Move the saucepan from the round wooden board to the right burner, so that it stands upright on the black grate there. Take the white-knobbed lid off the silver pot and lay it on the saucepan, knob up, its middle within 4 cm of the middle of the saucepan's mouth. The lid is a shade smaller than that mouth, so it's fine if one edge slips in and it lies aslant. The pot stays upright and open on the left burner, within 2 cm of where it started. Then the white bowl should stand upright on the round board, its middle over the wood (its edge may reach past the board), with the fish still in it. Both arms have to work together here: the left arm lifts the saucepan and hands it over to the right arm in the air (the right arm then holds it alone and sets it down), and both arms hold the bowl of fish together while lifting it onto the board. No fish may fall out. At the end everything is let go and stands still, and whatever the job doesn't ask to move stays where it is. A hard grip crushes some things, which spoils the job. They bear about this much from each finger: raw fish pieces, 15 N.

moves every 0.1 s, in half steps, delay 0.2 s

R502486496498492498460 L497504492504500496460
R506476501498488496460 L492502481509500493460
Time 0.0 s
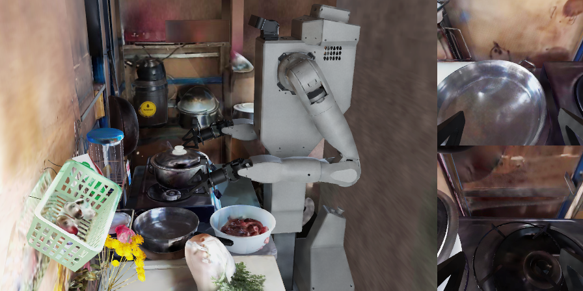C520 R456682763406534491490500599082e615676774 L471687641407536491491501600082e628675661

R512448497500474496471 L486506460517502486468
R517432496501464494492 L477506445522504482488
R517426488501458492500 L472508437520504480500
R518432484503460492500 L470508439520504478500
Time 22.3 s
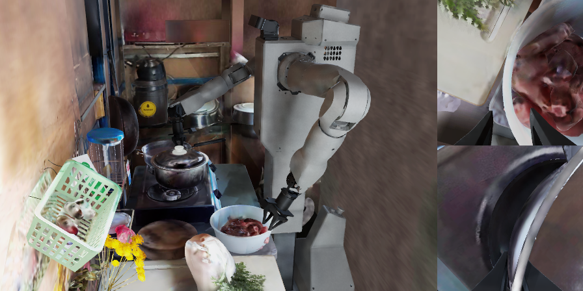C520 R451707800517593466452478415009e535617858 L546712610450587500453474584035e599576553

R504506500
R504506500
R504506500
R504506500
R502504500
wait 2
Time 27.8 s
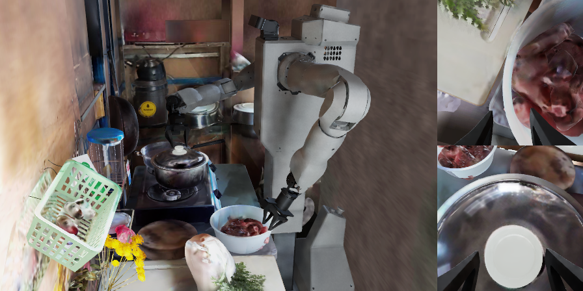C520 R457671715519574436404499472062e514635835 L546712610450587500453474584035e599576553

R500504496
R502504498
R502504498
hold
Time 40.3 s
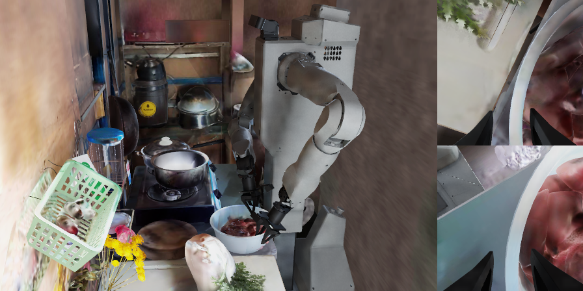C520 R539726663517592464457474413035e534675790 L539726608451587499453474584035e597590554

R500498500500500500465 L498500500500500500465
R500498500500500500480 L500500500500500500480
R500498498500500500489 L504502496498498500488
R500500500500500500489 L502502496498498500488
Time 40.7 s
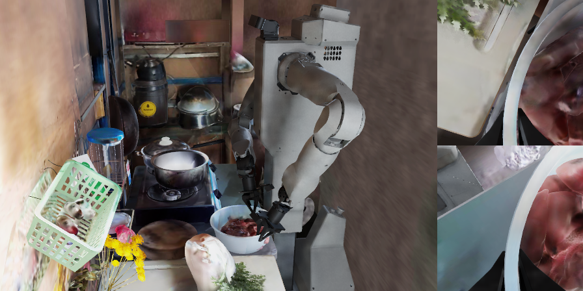C520 R539726662517592464458474413012e534675790 L538725609450587500453473584012e597590554

R500500500500500500489 L502500496498500500488
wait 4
R500492498 L500494496
R500486496 L500488496
R499472494 L496472496
R499456492 L493456489
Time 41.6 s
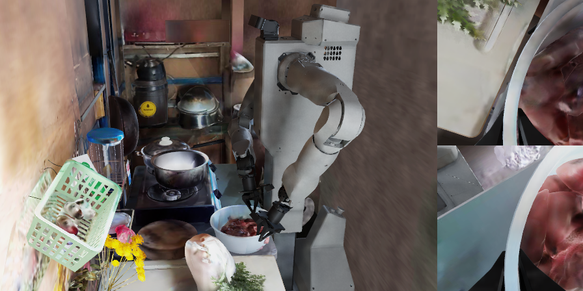C520 R539726662517592464458474413012e534675790 L538725609450587499453474584012e597589553

R489436487500506500490 L476436480500504502490
R476424484500510502490 L456422476500508504490
R462420478498514502490 L434416473499512508490
R458424478498514502490 L426420475499512508490
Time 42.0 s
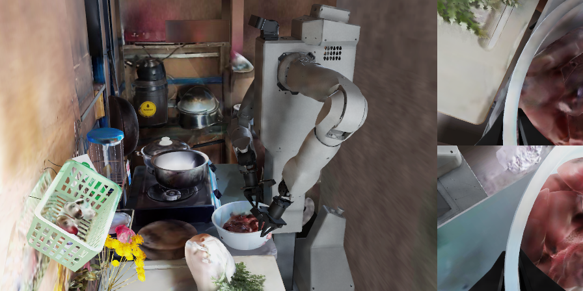C520 R540717661518592465455476414012e532675788 L538717607454589502455475586012e598581553

R452446475498520502490 L412440479499518506490
R448464475500522502490 L401460480499522506490
R446482473500524502490 L395478482501524506490
R444490472500524502490 L393488483501524506490
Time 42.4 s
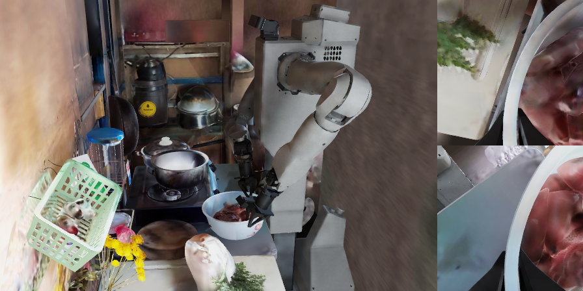C520 R532707656513592462445475420012e529674783 L523706603454588507466475590012e598574553

R442494474500524502490 L393492487501524506490
R442494474498524502490e517512470 L393490489501522506490
R440492472498524502490e521512466 L392490491501522506490
R438494472498524500490 L395492490500522504490
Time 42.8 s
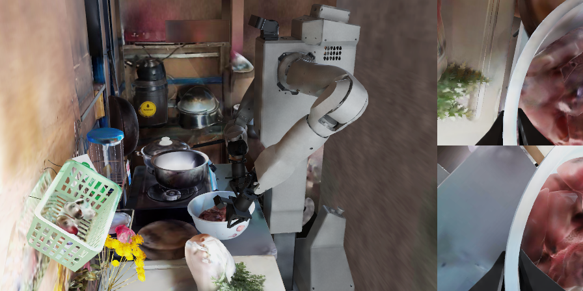C520 R519706651505592462432475431012e529675777 L501706600455588516483474595012e594583553

R440496472500520500490 L396494492502520504490
R430492473500520502490 L390490493501518506490
R424492474498518502490e508506459 L386488495501518506490
R422492474498516502490e512506455 L386488495501516506490
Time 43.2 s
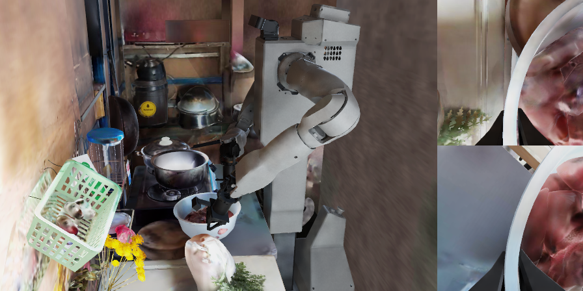C520 R508707646500592461423476441012e531677770 L483707598459588522496474596012e587595554

R422494474498516502490 L390492495501516506490
R428496477500514500490 L394496496502514504490
R424494478498512502490 L396492498501512506490e451578523
R420492478498512504490e492494459 L394486498499510508490e451574527
